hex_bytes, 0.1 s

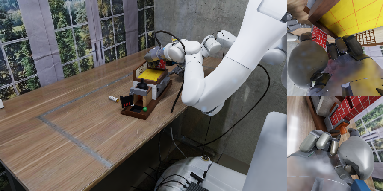R 124 471 1194, -93 -2 -36, 1 -100 3, 35, tips -71 -137 230, -68 -182 230, -38 -144 129, -10 -143 128, 2 -156 117. L 91 418 1120, 21 87 45, -92 1 40, 54, tips -70 132 224, -69 197 225, -30 148 125, -9 148 127, 6 160 114. Camera 550, 0 48 88, 100 0 0

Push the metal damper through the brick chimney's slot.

7FC80378480880E7F39A980080080080080080080080080080080080080080080080080A7768027FD80B67A800800800800800800800800800800800800800800800
